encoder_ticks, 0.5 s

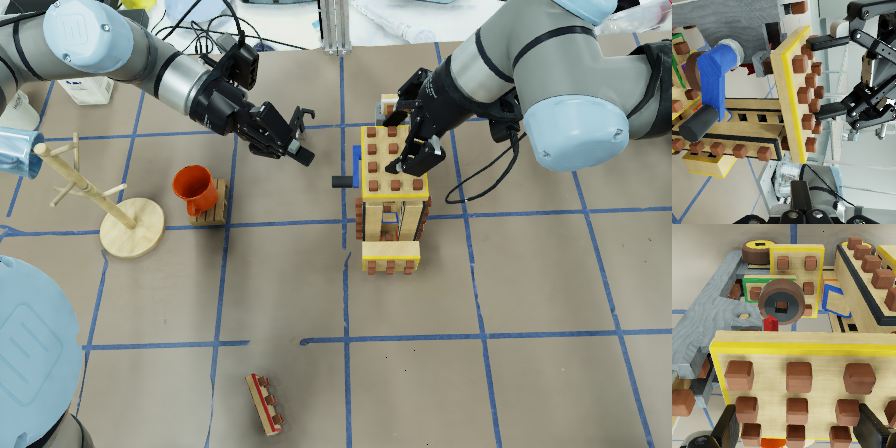R joints 92 -81 98 -113 -59 -266, 552 -81 254, 4 51 -86, -100 3 -4, 77. L joints -87 -119 -77 -128 36 61, 533 47 269, -43 -83 -34, -17 -30 94, 0. Camera 177 -20 802, 42 4 -91, -2 -100 -5
3097,1130,3167,760,1372,-978,77,1054,689,1176,587,2454,2739,0

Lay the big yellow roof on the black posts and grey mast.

3096,1134,3176,749,1373,-978,37,1054,689,1176,587,2454,2739,0
